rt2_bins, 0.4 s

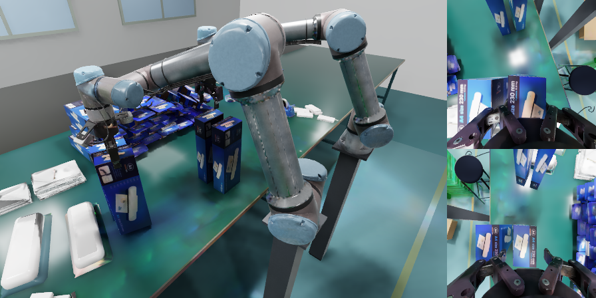R 543 154 407, 0 0 -100, 100 -1 0, 87. L 552 618 350, 0 0 -100, -94 33 0, 73. Camera -199 900 874, 55 -63 -56, -75 -66 0

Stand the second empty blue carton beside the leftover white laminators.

0 128 127 128 128 128 128 0 128 127 121 128 128 128 44
